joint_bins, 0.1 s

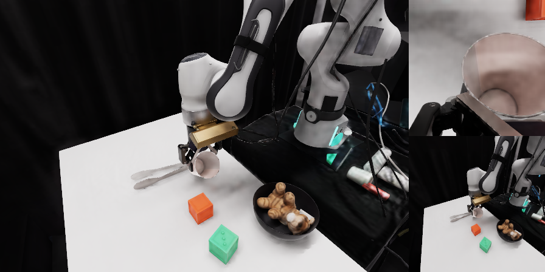R joints 21 18 -29 -143 32 157 54, 444 -86 80, 0 6 -100, 100 -1 0, 77. Camera 690 363 556, -41 -71 -57, -86 51 -3

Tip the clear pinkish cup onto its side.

150 136 113 126 114 134 150 113
